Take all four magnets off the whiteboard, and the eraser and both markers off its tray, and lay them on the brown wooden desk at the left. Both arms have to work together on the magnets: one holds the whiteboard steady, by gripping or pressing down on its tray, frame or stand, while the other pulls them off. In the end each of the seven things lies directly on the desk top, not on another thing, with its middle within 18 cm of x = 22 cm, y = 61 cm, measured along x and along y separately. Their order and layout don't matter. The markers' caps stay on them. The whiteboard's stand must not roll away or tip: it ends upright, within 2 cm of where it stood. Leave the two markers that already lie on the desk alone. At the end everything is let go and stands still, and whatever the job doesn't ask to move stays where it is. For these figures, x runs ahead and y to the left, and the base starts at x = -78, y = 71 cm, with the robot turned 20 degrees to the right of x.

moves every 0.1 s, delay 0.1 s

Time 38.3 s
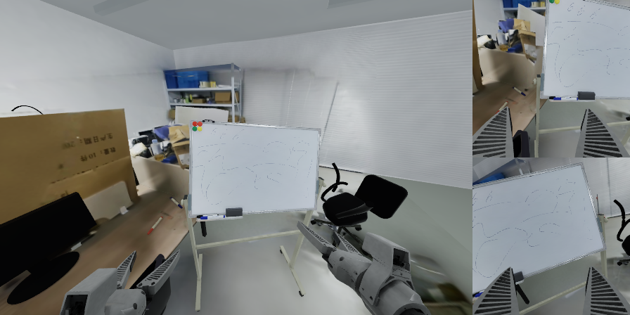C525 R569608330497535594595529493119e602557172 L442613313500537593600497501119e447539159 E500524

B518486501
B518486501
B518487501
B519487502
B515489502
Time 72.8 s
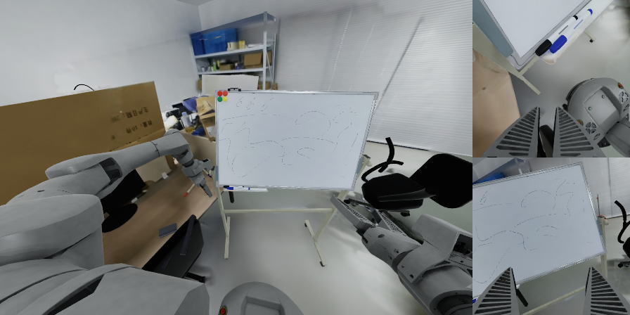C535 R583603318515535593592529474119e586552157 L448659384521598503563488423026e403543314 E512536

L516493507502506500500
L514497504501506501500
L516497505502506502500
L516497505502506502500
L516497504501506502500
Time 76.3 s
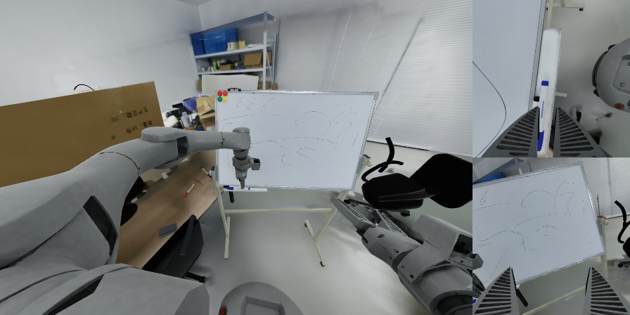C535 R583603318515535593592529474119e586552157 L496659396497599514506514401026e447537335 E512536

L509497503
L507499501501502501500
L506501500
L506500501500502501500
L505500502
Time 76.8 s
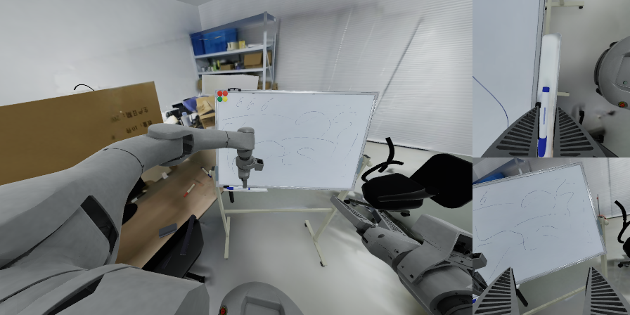C535 R583603318515535593592529474119e586552157 L500659397496599516502516401026e452536335 E512536

L506499502501502501500
L505500502
L505500502501502501500
L504500501501502501500
L505500501501502501500
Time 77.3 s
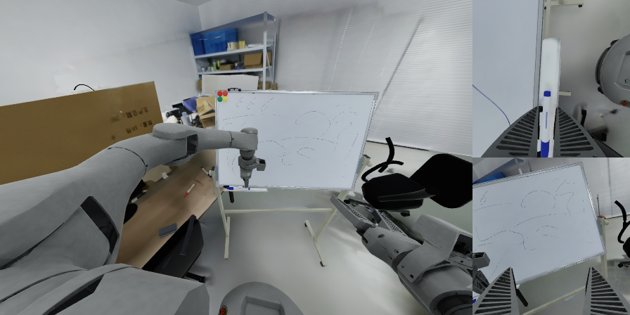C535 R583603318515535593592529474119e586552157 L502659397495598517500517401026e455535335 E512536

L505500502501502501500
L505500502501502501500
L505500501501502501500e509496499
L503500500e507495499
L503498501
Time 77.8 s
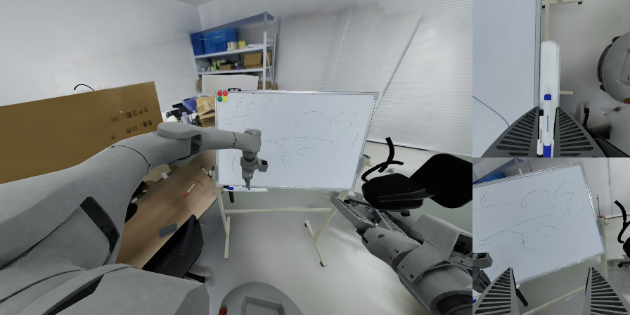C535 R583603318515535593592529474119e586552157 L504660398493598518496518402026e458535335 E512536

hold
hold
hold
hold
hold
hold
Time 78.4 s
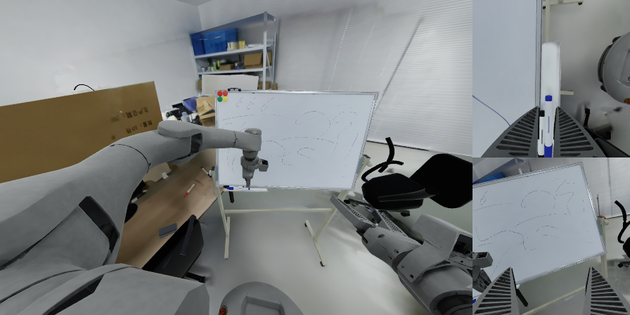C535 R583603318515535593592529474119e586552157 L504659398494598519496518402026e458535335 E512536

hold
L500506501
L499511502
L498516501
L499512500
L499511501
L498513503
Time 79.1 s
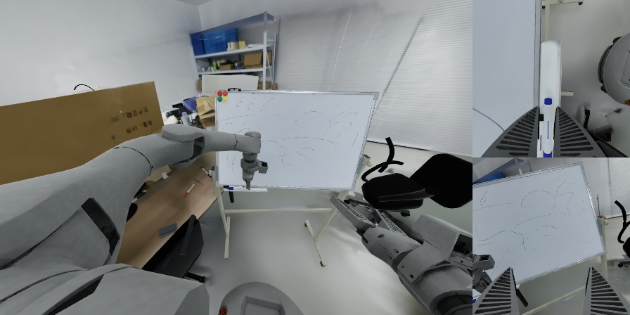C535 R583603318515535593592529474119e586552157 L504664399494598518496518402026e460537334 E512536

L498510502
L498508501
L499507501
L498508501
L498508501
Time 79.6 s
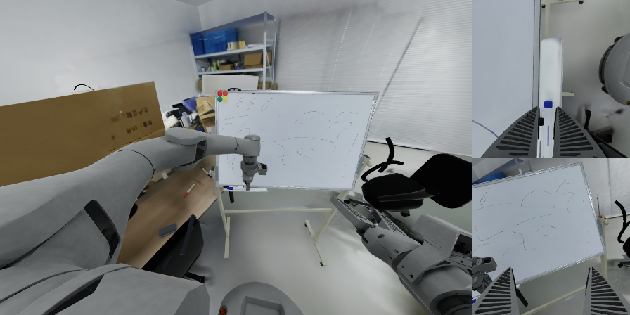C535 R583603318515535593592529474119e586552157 L504668400494598518496518402025e461540334 E512536

L498507501500500501495
L499506500499500501495
L499505499499501500495
L499504500
L498503500500500501490
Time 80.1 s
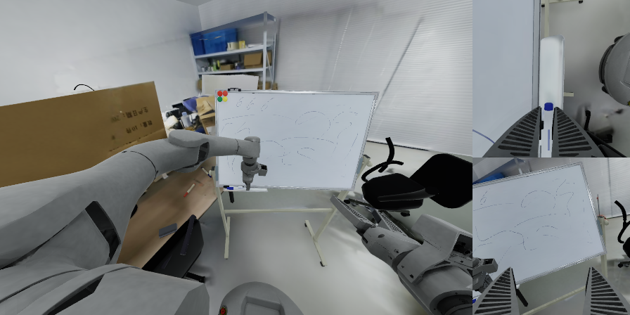C535 R583603318515535593592529474119e586552157 L504670400494598518496517402018e463541334 E512536

L498502500501500501491
L498501499501500501493
L498501499500500501495
L498501500500500500495
L498497498500500500505
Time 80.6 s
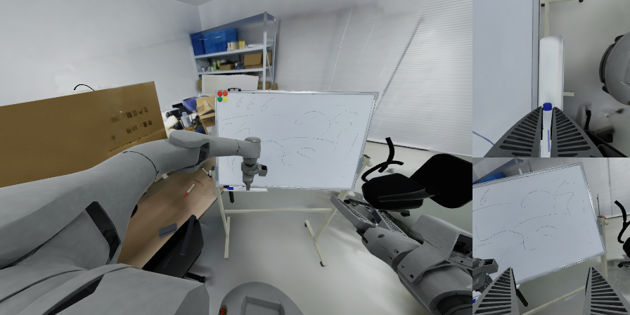C535 R583603318515535593592529474119e586552157 L504670400494598518496518402015e463541334 E512536

L499492496
L500484493
L501478493
L502472492
L502468492
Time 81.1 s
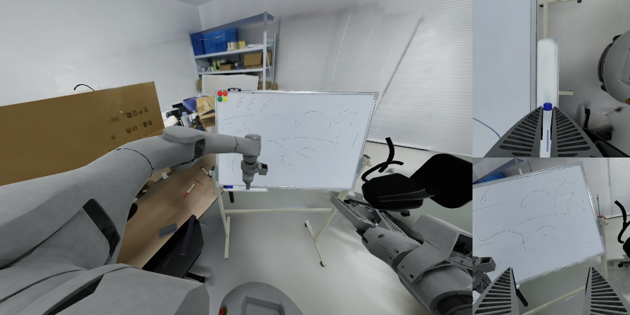C535 R583603318515535593592529474119e586552157 L504664398493598518495518402014e460538334 E512536

L501479496
L501491499
L500497498
L501497498
L501498499
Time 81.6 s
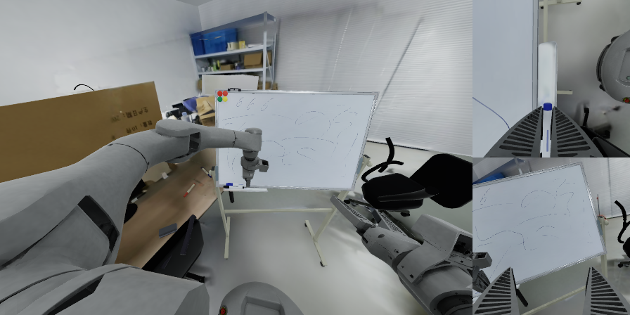C535 R583603318515535593592529474119e586552157 L504658396493598518495518402014e457534335 E512536

L501498499
hold
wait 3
L495501498
L489503496501500500500
L485504496
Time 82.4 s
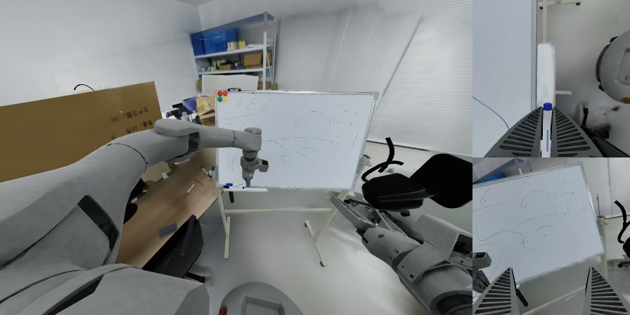C535 R583603318515535593592529474119e586552157 L504658396494598518496518402014e456533335 E512536

L484505494501500501500
L485506494
L485506494
L484506494501500500500
L487505496
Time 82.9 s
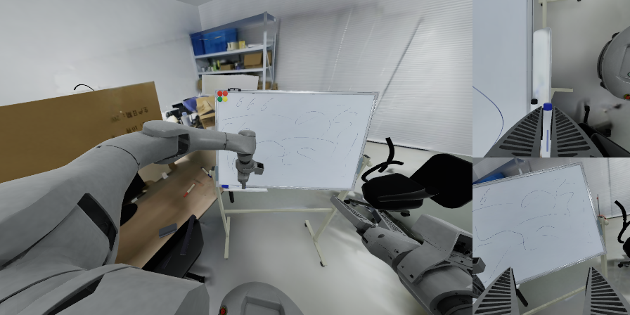C535 R583603318515535593592529474119e586552157 L497659393493598520495520402014e449534335 E512536

L487505495e491498499
L486505495501500501500e491497499
L486503497
L485504496
L484505495501500501500
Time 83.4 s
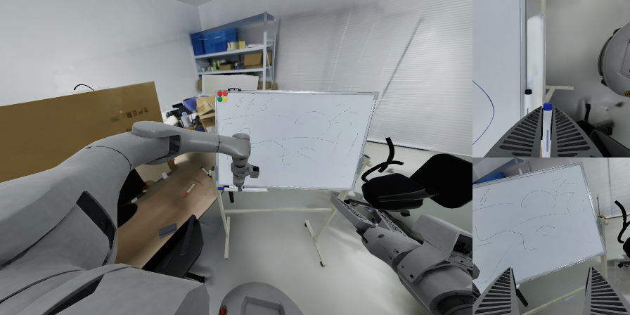C535 R583603318515535593592529474119e586552157 L490661391493597522495521402014e442533334 E512536

L484506494
L483507493501500501500
L486506495
L486506495
L485506495501500501500e491496498
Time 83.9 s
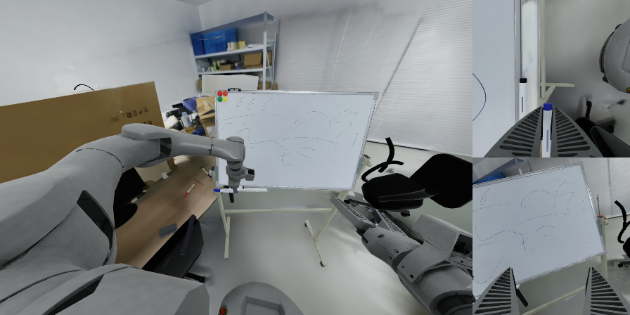C535 R583603318515535593592529474119e586552157 L485662389492597523495523403014e436534333 E512536

L484507494e490496497
L487503498502501500500
L487504497
L486505495
L486505496502501500500
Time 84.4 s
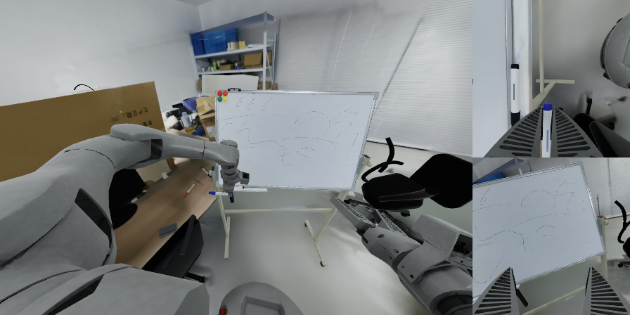C535 R583603318515535593592529474119e586552157 L478665386491597525495524403014e431533332 E512536

L490504498
L488506497e495496498
L485506498e495495498
L488502501502500500500
L488503500
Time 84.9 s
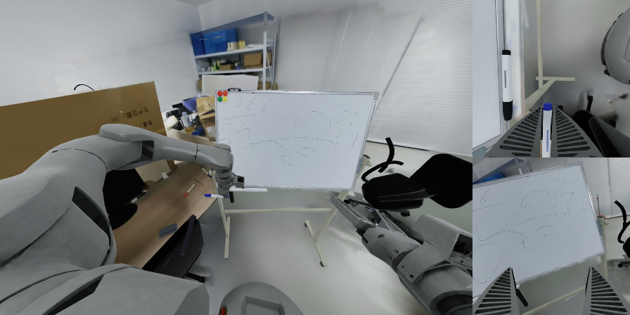C535 R583603318515535593592529474119e586552157 L471667385491596526494526404014e427533330 E512536

L485506497
L484507497501500500500
L486506499
L489506498502500500500
L490506499
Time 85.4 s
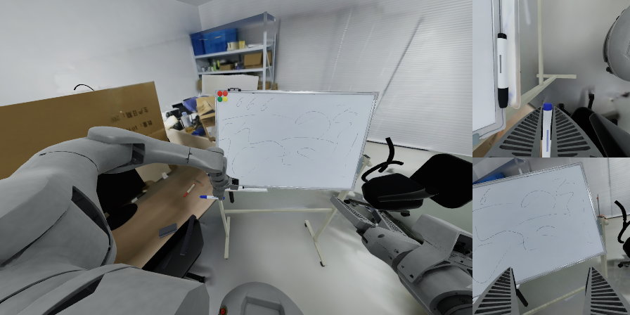C535 R583603318515535593592529474119e586552157 L465669383491596528495528404014e422533328 E512536

L487506499e495497497
L485506500502500500500e494496497
L488503503
L488504501501499499500
L487505501
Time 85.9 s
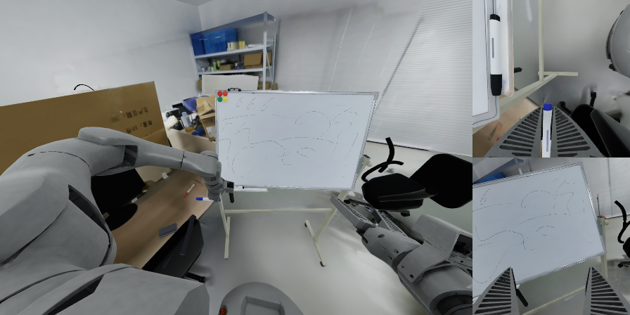C535 R583603318515535593592529474119e586552157 L458671383490595530496529405014e418533326 E512536

L487505501502500500500
L490504501
L490505501502500500500
L488507502
L487508501501499499500
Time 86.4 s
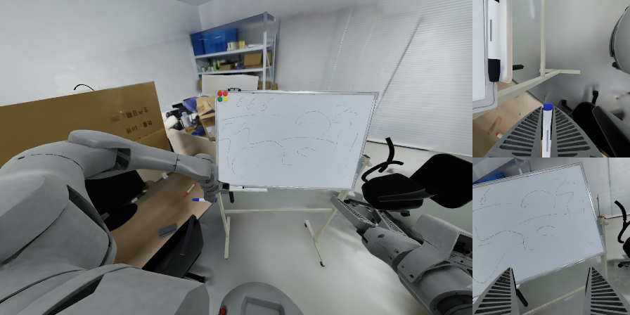C535 R583603318515535593592529474119e586552157 L452673383490594532497532405014e414533324 E512536

L486508502
L484508503502499500500
L484507502
L485508501501499500500
L489506502
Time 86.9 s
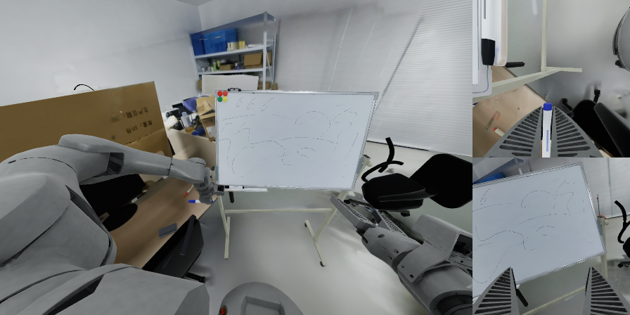C535 R583603318515535593592529474119e586552157 L445676384490594533500533406014e411535322 E512536

L488506503502499500500
L487507504
L485508504501499500500
L485508504501499500500
L485508503501499500500
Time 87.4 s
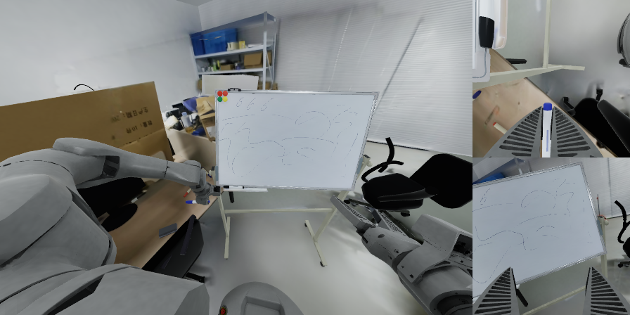C535 R583603318515535593592529474119e586552157 L440678385490593535502535406014e409536320 E512536

L485508503502499499500
L485508504502499499500
L487507502
L488506503501499500500
L487507504
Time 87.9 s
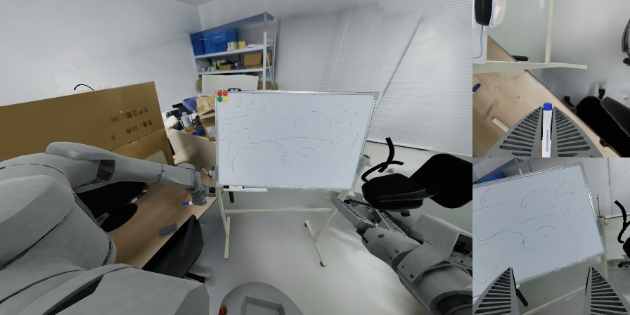C535 R583603318515535593592529474119e586552157 L434681387490593536505537407014e406537318 E512536

L486508505501498500500
L485508504
L486508504502499500500
L486508504502499500500
L485508503501499500500
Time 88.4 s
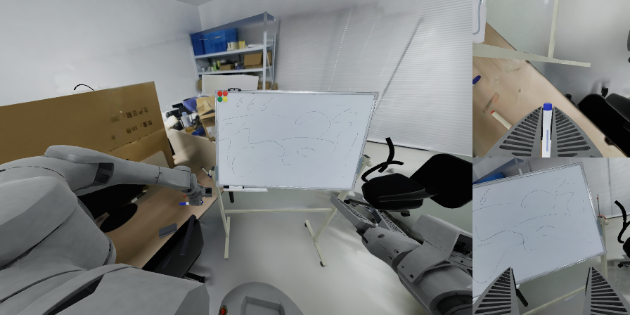C535 R583603318515535593592529474119e586552157 L426684389489592538508539408014e405539317 E512536

L489505504501499499500
L489506504501499499500
L487507504502499500500
L486507505
L486507504501499500500
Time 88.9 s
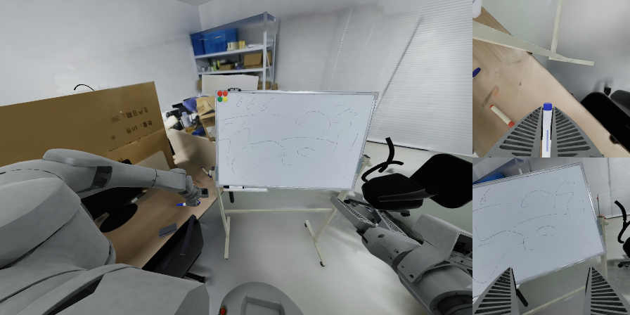C535 R583603318515535593592529474119e586552157 L421687391489591539510540409014e404540316 E512536

L486507505501498499500
L486507505502498499500
L486507504
L489506501
L489506502501499500500
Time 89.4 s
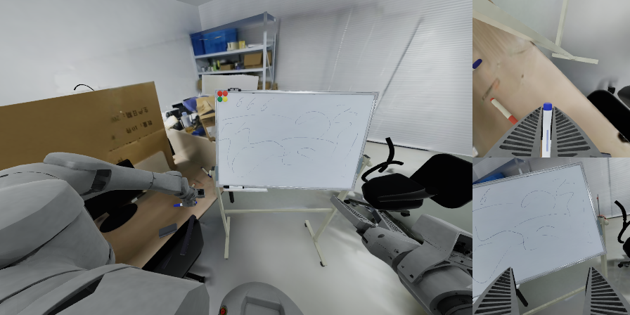C535 R583603318515535593592529474119e586552157 L415689393489591541513542410014e404542316 E512536

L487507503501498500500
L487508504
L488508504501499499500
L488508504501499499500
L487507503501498499500
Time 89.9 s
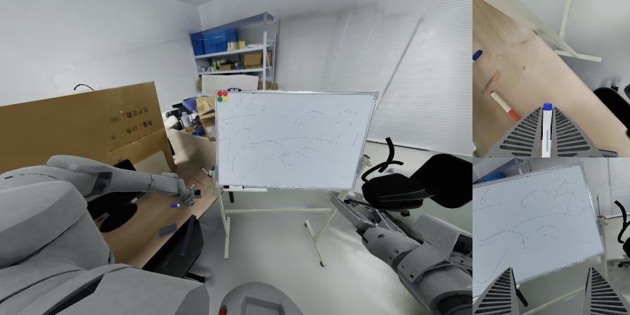C535 R583603318515535593592529474119e586552157 L408692395488590542516543411014e404544315 E512536

L488507503
L491506503501499500500
L491507503502499499500
L490507503
L487508502501499500500
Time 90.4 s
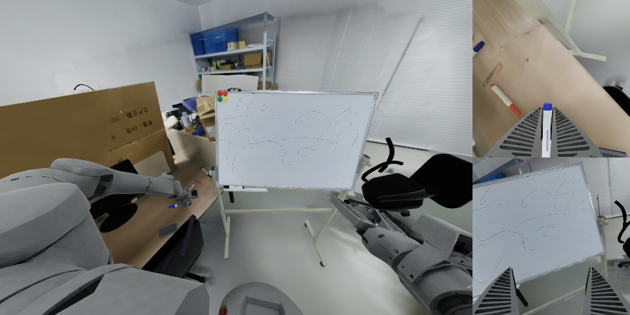C535 R583603318515535593592529474119e586552157 L402695398488589543519545413014e404547315 E512536

L487507503501498500500
L489508504
L488508504501499499500
L488508503501498499500e500510497
L491507501
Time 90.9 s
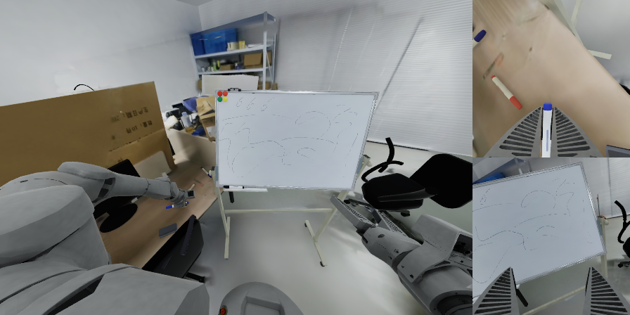C535 R583603318515535593592529474119e586552157 L396697400487588545522547414014e405550315 E512536

L489511497500500500500
L488510501
L489509503501499500500
L490510503
L491510502501499499500
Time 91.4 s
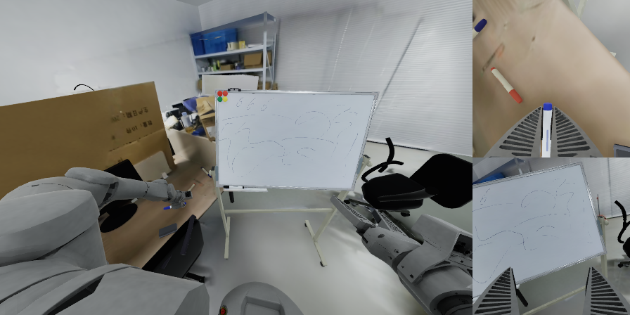C535 R583603318515535593592529474119e586552157 L390701401486588545525547415014e407554315 E512536

L492509501
L492508501501499500500
L494507502
L497505501
L499507500
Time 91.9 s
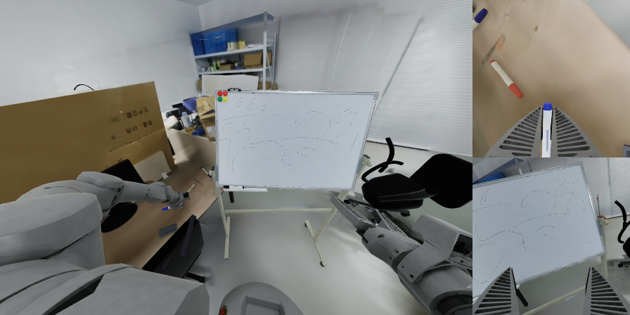C535 R583603318515535593592529474119e586552157 L386704403485587546526549417014e409558316 E512536

L500508500
L501509499
L502508499
L502508499
L501507499
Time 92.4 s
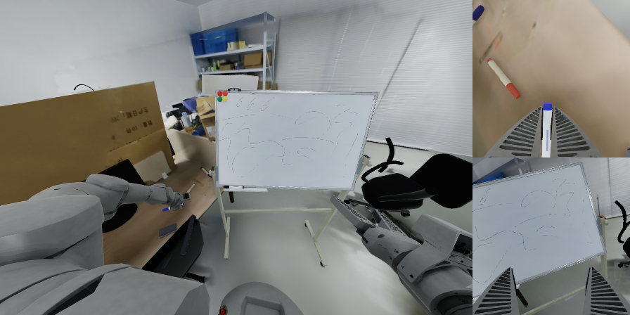C535 R583603318515535593592529474119e586552157 L385707403485587547526549417014e412561317 E512536

L501507499
L501507499
L501507500
L501507500
L502507499
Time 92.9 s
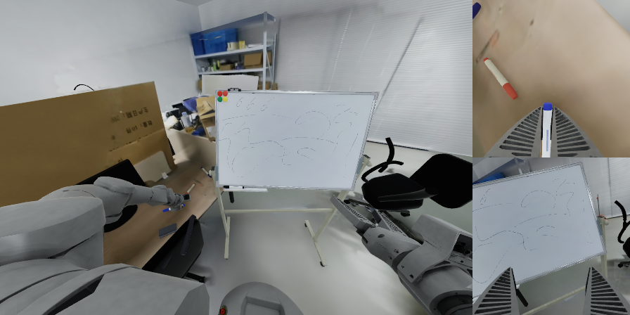C535 R583603318515535593592529474119e586552157 L385709404485587547526549417014e415565317 E512536

L502507499
L501507499
L501507499
L502506499
L502503499
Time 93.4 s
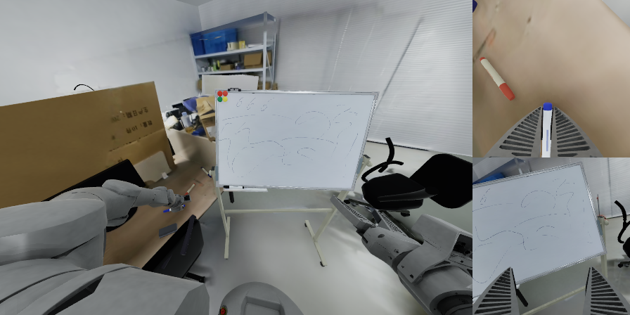C535 R583603318515535593592529474119e586552157 L385712404485587546526549417014e417567317 E512536

L502502499
L501501499
L501501499
L501501499
hold
hold
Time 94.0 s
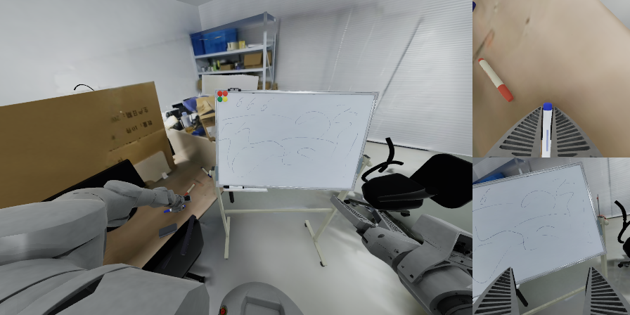C535 R583603318515535593592529474119e586552157 L385712404486587546526549417014e417568317 E512536

hold
L500500499500500499518
L500500499500500499518
L499500500500500500511
hold
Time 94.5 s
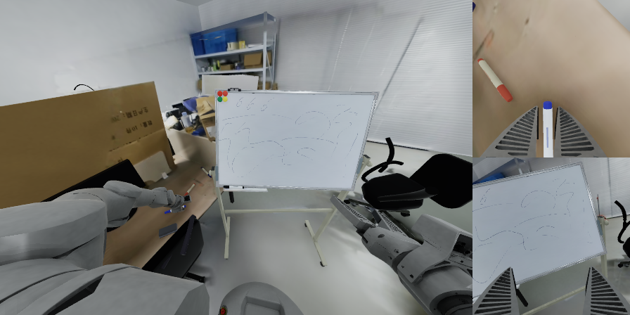C535 R583603318515535593592529474119e586552157 L385712404486587546526548417029e417568317 E512536

hold
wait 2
L502488497
L504475494
L514464496499503501495
L528460498497506502495
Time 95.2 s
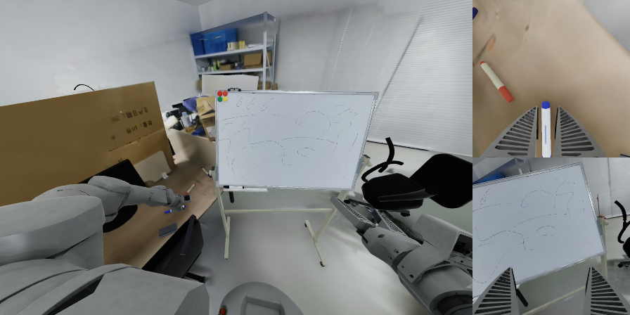C535 R583603318515535593592529474119e586552157 L389707401487588545526547416029e411561316 E512536

L541460501495508502495
L546461502494508502500
L549461503495509502500
L549462502495509502500e496479500
L549463502494509502500e499483501
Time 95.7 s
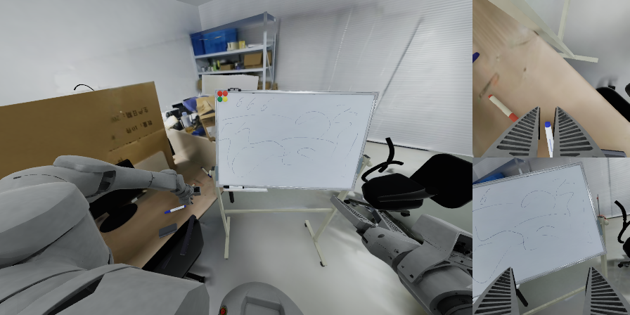C535 R583603318515535593592529474119e586552157 L411690399491592537512538408024e406544317 E512536

L547466497494509502500
L549466498494510502500
L550463502495510502500
L550464503495509502500
L550466503496508502500
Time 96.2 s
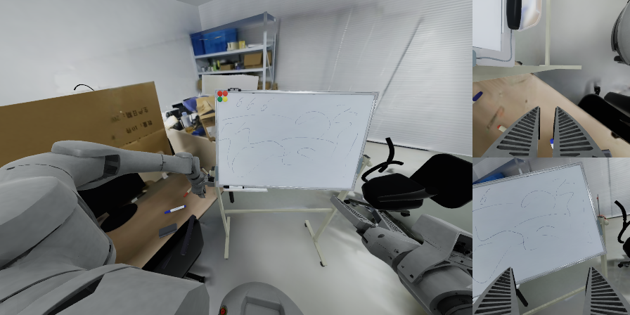C535 R583603318515535593592529474119e586552157 L436674396494596526496526403024e409536320 E512536

L535477504498505501500
L520487505e507499505
L513492504500501501500e505502503
L510497499
L512496500499501501500
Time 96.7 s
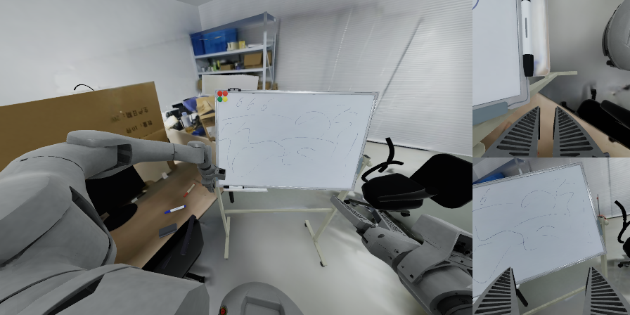C535 R583603318515535593592529474119e586552157 L451666397495597523490522403024e415532324 E512536

L513494502
L513492503
L509493502500500500500
L510495502
L513495503
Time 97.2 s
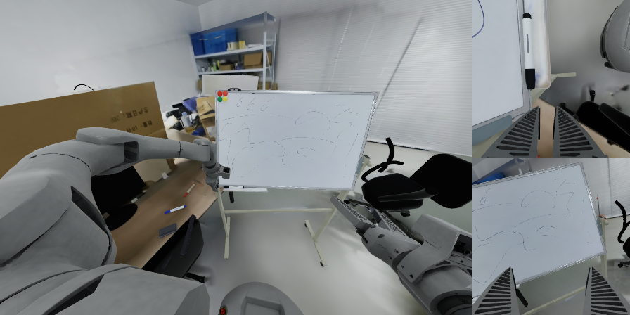C535 R583603318515535593592529474119e586552157 L457664397495598522488521403024e418532326 E512536

L514495504
L513496503
L513496502
L513497502500498500500
L513497502
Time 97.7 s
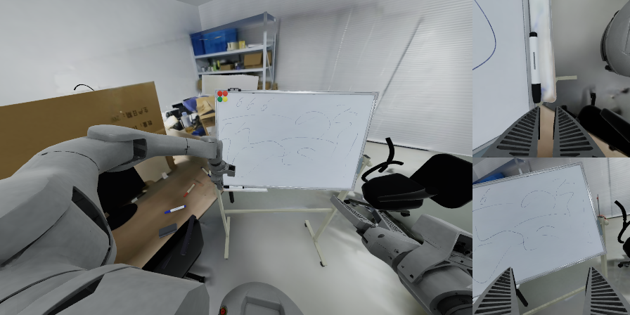C535 R583603318515535593592529474119e586552157 L465661399495597522489521403024e423532329 E512536

L509498501
L510499501
L511499502501498501500
L513499502
L512499502
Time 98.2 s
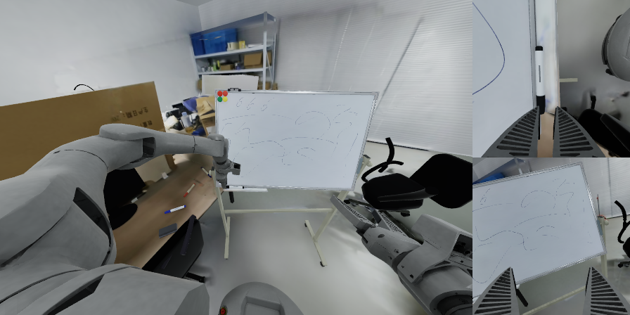C535 R583603318515535593592529474119e586552157 L471661400494597522490521403024e428532331 E512536

L511499502500498500500e507506502
L510499502e506506502
L506501501
L506499502501499500500
L506498504
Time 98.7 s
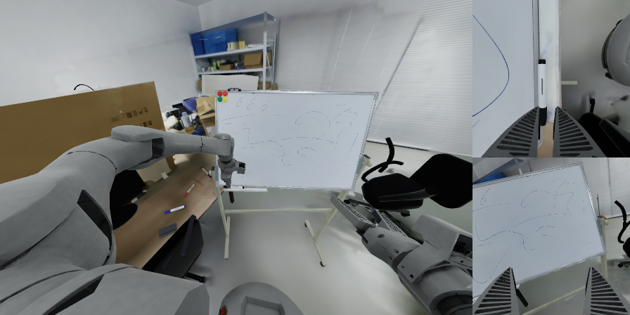C535 R583603318515535593592529474119e586552157 L477660400495597522492521403024e432534332 E512536

L505500503
L505499502501499501500
L504499502
L504499502
L504499501500498500500
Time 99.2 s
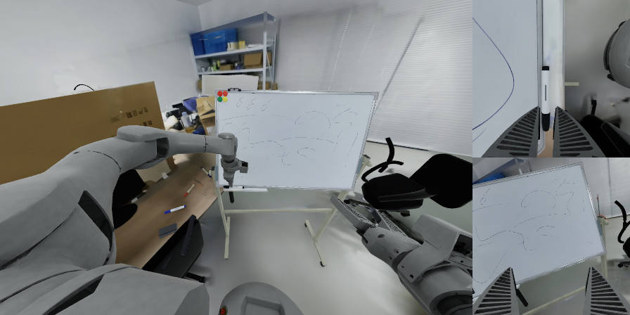C535 R583603318515535593592529474119e586552157 L480660401494597523493522403024e434535333 E512536

L504499501
L503500501
L503500500
L503500500
L503500500
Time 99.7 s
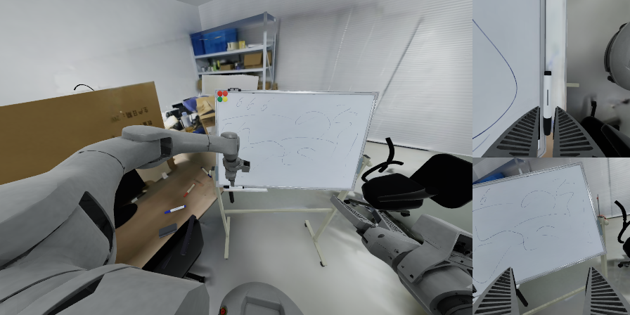C535 R583603318515535593592529474119e586552157 L482659402494597523494522403024e437535333 E512536

L503500500501499500500
L504499500
L504500500
L503500501
hold
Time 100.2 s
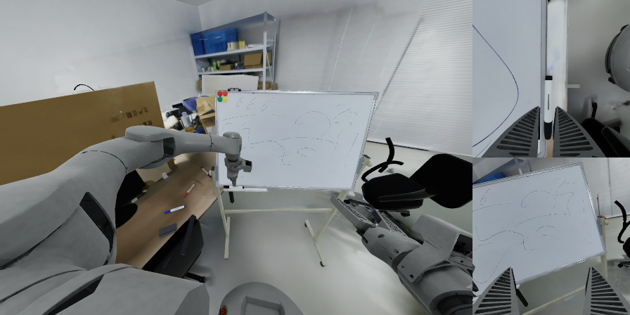C535 R583603318515535593592529474119e586552157 L485659402494597523494523403024e438536333 E512536

hold
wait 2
L499505500500499500500
L498511501
L498515502
L501510501
